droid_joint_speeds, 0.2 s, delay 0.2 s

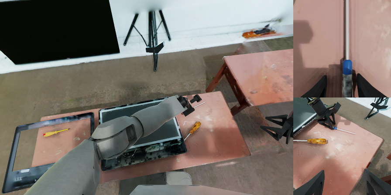R joints -29 -96 82 101 -61 22 23, 374 -486 253, 56 58 -59, 72 -69 0, 55. L joints 38 2 -78 -48 32 32 12, 551 -211 16, 22 -45 -86, -89 -45 1, 42. Torso joints -363. Base. Camera 162 62 898, 47 0 -88, 0 -100 0

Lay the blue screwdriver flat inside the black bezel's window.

[0.00, 0.00, 0.00, 0.00, 0.00, 0.00, 0.00, 0.38, 0.00, 0.00, 0.00, 0.00, 0.00, 0.00, -0.04, 1.00, 0.000, 0.000, 0.000, 0.00]
